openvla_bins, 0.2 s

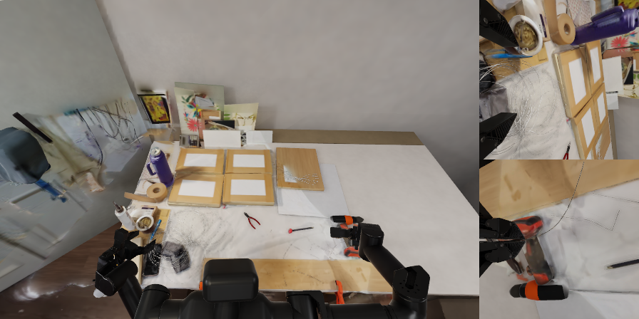R 593 438 1165, 24 47 85, 18 -88 43, 1. L -468 394 1137, 34 -15 93, 91 31 -29, 103. Camera 1275, 1 -67 -74

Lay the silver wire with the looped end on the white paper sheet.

115 113 140 131 135 133 0 128 128 128 128 128 128 255
